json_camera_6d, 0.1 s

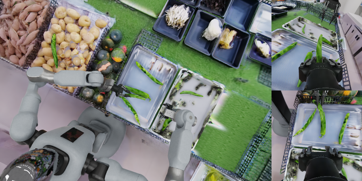R 178 124 1164, -27 -9 96, 34 -94 0, 51. L -38 35 1228, 73 36 58, -24 93 -27, 21. Camera 1354, 0 -6 -100
{"right": {"position": [0.178, 0.124, 1.164], "rotation": [-0.901, -0.331, -0.282, 0.344, -0.939, 0.003], "gripper": 0.051}, "left": {"position": [-0.038, 0.035, 1.228], "rotation": [0.638, -0.062, -0.767, -0.239, 0.932, -0.274], "gripper": 0.021}}

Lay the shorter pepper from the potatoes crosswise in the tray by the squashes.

{"right": {"position": [0.179, 0.124, 1.164], "rotation": [-0.901, -0.331, -0.282, 0.344, -0.939, 0.003], "gripper": 0.051}, "left": {"position": [-0.013, 0.071, 1.245], "rotation": [0.688, 0.097, -0.719, -0.332, 0.923, -0.194], "gripper": 0.000}}
